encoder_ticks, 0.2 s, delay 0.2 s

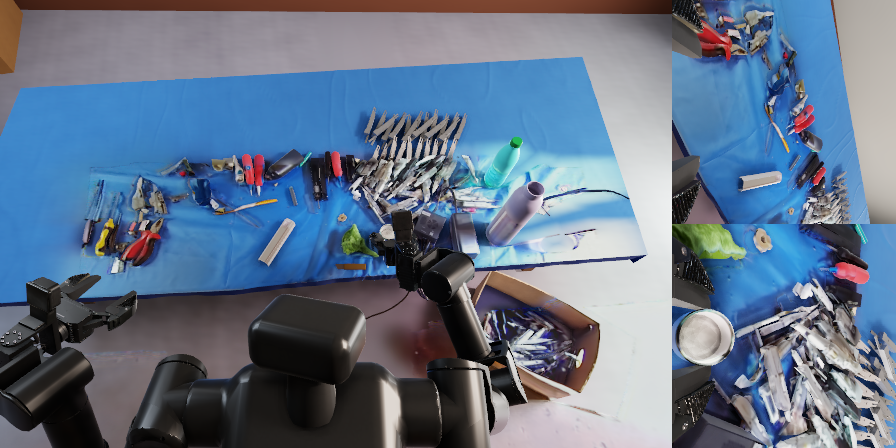R joints -9 -28 10 -122 -65 66 -43, 494 -186 31, 71 10 -70, 14 -99 0, 50. L joints 24 26 73 -152 7 76 -86, 271 438 253, 76 -31 -57, -38 -93 0, 82. Camera -39 -32 1178, 44 0 -90, 0 -100 0
1946,1730,2164,657,1307,2804,1554,50,2326,2346,2879,318,2131,2912,1068,82

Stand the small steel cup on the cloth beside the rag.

1947,1728,2173,669,1316,2796,1564,63,2326,2346,2879,318,2131,2912,1068,82
